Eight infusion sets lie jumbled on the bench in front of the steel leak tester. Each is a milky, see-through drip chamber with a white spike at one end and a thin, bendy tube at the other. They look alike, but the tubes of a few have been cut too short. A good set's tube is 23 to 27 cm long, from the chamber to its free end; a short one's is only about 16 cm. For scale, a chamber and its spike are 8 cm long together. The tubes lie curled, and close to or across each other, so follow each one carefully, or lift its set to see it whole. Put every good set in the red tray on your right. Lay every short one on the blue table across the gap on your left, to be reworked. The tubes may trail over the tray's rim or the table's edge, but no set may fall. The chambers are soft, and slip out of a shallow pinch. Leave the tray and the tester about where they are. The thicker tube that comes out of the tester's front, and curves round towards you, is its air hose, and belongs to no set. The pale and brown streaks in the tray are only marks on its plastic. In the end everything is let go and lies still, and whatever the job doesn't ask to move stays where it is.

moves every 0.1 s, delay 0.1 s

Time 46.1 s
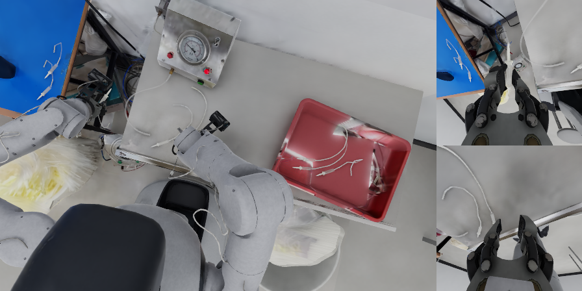C586 R485749275511599512573500431036e514622239 L391732314501591541579525443008e328659243

R452533504e482544522 L431502524503496504492
R468526503e498540517 L431502523503495504492
R477519500 L432502523503496503492
R490509501 L431502524503497503492
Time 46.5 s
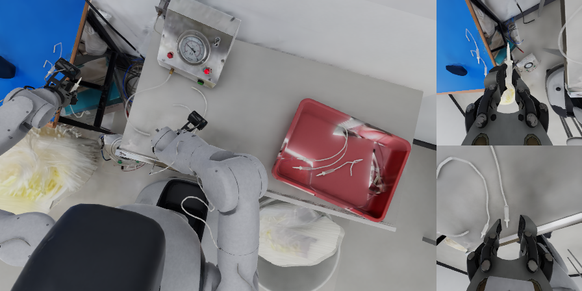C586 R469760276511599512575500434036e507636246 L365732325496589546580530448008e324654234

R496503501e509511504 L430502524503496504492
Re514510503 L430502523504496504492
L431503523504496504492
L431508522503496504492
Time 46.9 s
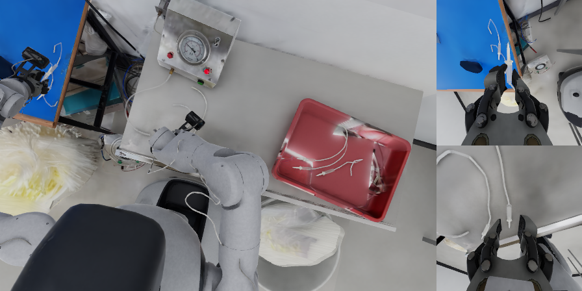C586 R467761276511599512575500434036e509640248 L337733335490586550580537453008e323653232

L434513523503497504492
Re509506501 L442529519503497503492
Re510507502 L449543516502497503492
L467555508
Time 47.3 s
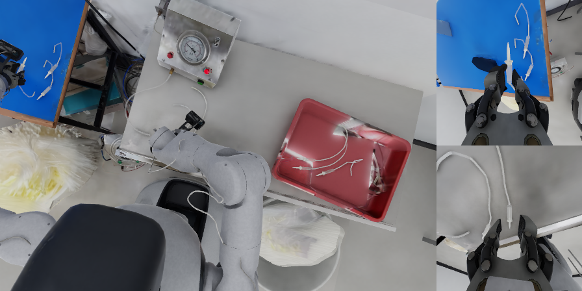C586 R467761276510599512575500434036e510641248 L310743346484582555581543459008e326659238

L481558503
L492551499e512532514
L496542497e511530509
L500529498
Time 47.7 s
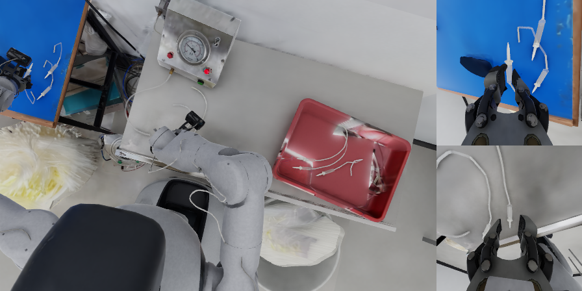C586 R467761277510599512575500434036e511642248 L305762347483582554580544459008e331669246

L500520498
Re506504501 L500508500
Re506503501 L500503499
hold
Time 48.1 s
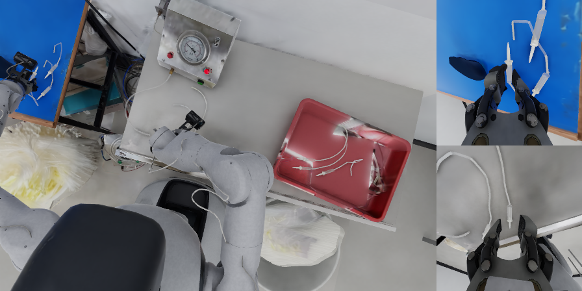C586 R467761277510599512575500434036e512643248 L305767347483582554580543459008e332673247

hold
hold
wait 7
R500508500 L500500500500500500528
R499517500 L500500500500500500528
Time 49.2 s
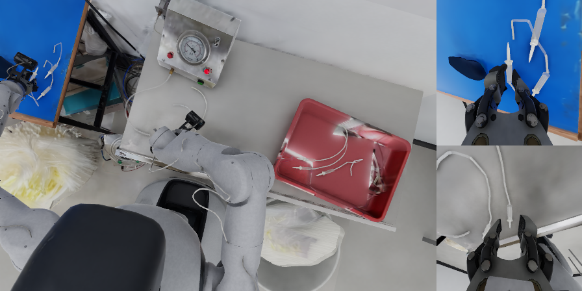C586 R467762277510599512575500434036e513644249 L305767346483582554580544459011e332673247

R499522498 L500499500500500500521
R499522498 L500497500500500500505
R499517498e503518503 L501490499
R499511498e505515502 L503483499
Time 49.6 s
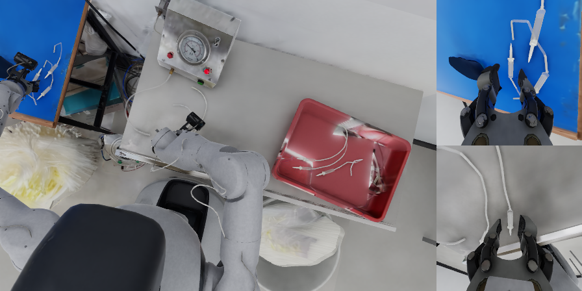C586 R467770277511599512575500434036e512650250 L305766346483583554580544459035e331671246

R498505498 L509467499
L513456499
L510462500
L507474501
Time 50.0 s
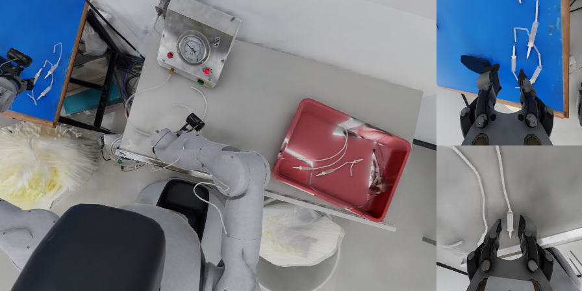C586 R466771277510599512575500434036e512652250 L309752345482582554580544459035e328664242

L504488500
L502494501
hold
hold
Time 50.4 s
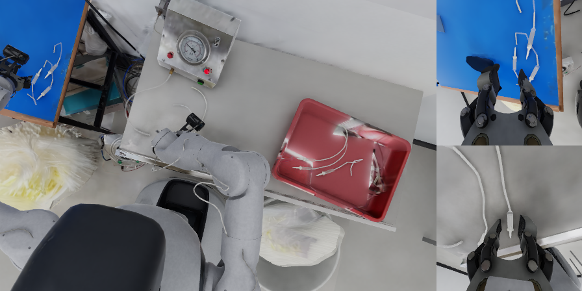C586 R466771277510599512575500434036e512652250 L310749345483582554580544459035e327662240

hold
R500500500500499500464
R500500500500499500464
R500500499500500501477
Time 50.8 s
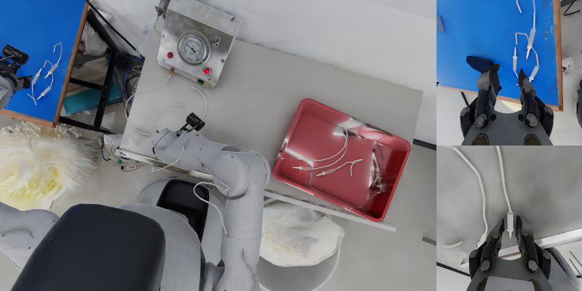C586 R466771277511599512575500434014e512652250 L310749345483582554580544459035e327662240

R500500499500500501495
hold
hold
hold
